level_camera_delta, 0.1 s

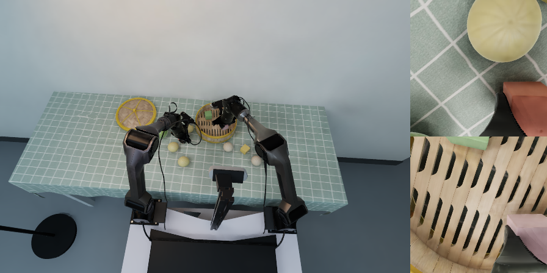R 112 963 594, -5 99 13, 93 0 37, 31. L -103 1004 538, 12 99 12, 71 0 -70, 36. Camera 1024, 1 88 48, 100 -1 0

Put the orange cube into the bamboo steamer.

R497518505501499501497 L500500500500500500492
